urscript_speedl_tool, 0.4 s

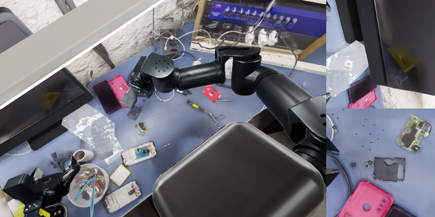R -78 796 294, -1 100 -3, -88 1 48, 22. L -347 631 -1, -25 57 78, 95 -2 32, 107. Camera 853, 0 96 27, 100 0 0

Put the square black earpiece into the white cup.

speedl(in_tool([0.014, 0.014, 0.011, 0.00, -0.06, -0.12]), a=5) # right
rq_move(206) # right
speedl(in_tool([0.000, 0.000, 0.000, 0.00, 0.00, 0.00]), a=5) # left
rq_move(0) # left
